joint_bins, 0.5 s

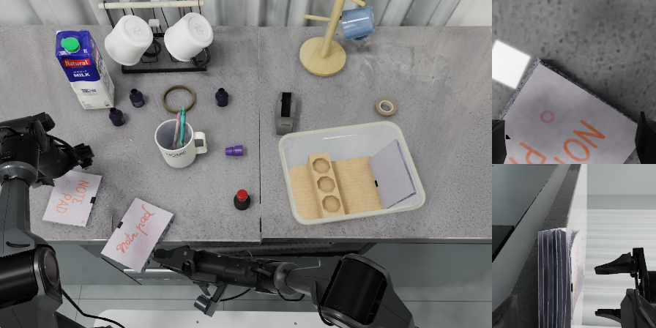R joints 60 118 -47 -24 -63 -78, 170 174 25, 16 98 -11, 1 11 99, 56. L joints 13 100 -82 1 65 -13, 354 404 57, 15 7 -99, 45 -89 1, 73. Camera -3 8 849, 44 0 -90, 1 -100 1

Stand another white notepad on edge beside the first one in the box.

124 152 84 94 135 151 144 128 128 128 128 128 128 183
